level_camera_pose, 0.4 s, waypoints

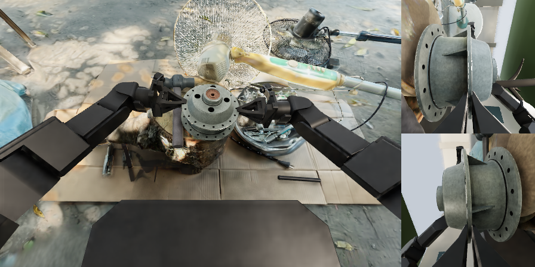R 121 435 329, -100 4 4, 4 100 -3, 5. L -55 423 351, 99 8 -7, 8 -100 1, 5. Base. Camera 759, 0 87 50, 100 0 0
R530609332400504504504600497005 L486606338599508493508400501005 B500500500

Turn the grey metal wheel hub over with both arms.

R531610339400503505503600497000 L487607345600507494507400501000
